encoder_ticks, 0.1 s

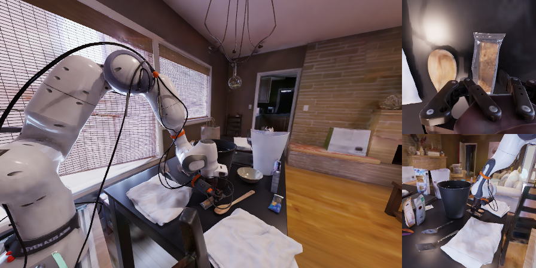R joints -13 31 -2 -127 10 166 -20, 558 -151 13, 14 -1 -99, 5 100 0, 52. Camera 89 -526 510, 69 69 -22, 70 -71 1
1900,2403,2027,606,2164,3939,1817,52

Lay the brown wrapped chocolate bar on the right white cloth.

1900,2403,2028,606,2164,3939,1817,11
